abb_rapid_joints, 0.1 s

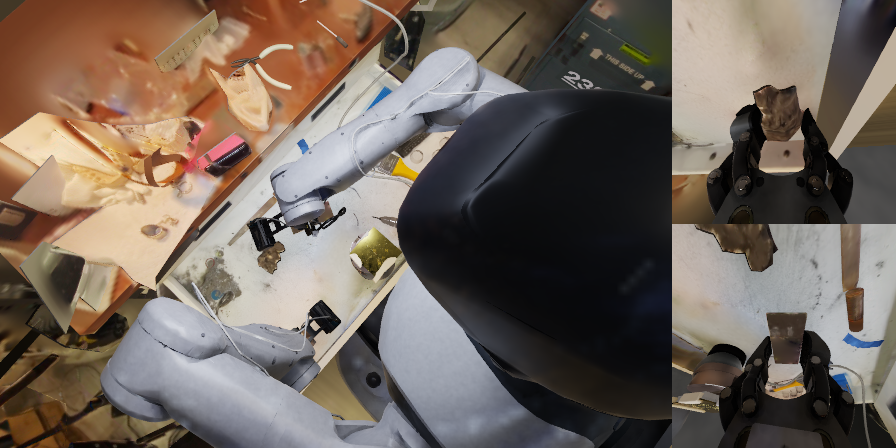R joints -10 -82 -14 -78 -13 11 71, 361 24 66, 1 1 -100, 91 -42 0, 41. L joints 162 78 -94 -124 17 23 -11, 164 257 16, -1 0 -100, -100 6 1, 48. Camera 177 117 1073, 12 -13 -98, -74 -68 0
T_ROB_R: MoveAbsJ [-9.5,-82.2,-14.1,-78.0,-12.9,10.8,71.4], vmax, fine, tool0;
T_ROB_R: g_MoveTo 41.3;
T_ROB_L: MoveAbsJ [162.0,78.4,-94.1,-124.2,16.7,23.0,-11.2], vmax, fine, tool0;
T_ROB_L: g_MoveTo 48.1;

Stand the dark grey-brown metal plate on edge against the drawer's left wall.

T_ROB_R: MoveAbsJ [-10.4,-83.8,-12.1,-79.8,-11.7,17.7,71.7], vmax, fine, tool0;
T_ROB_R: g_MoveTo 30.2;
T_ROB_L: g_MoveTo 4.6;
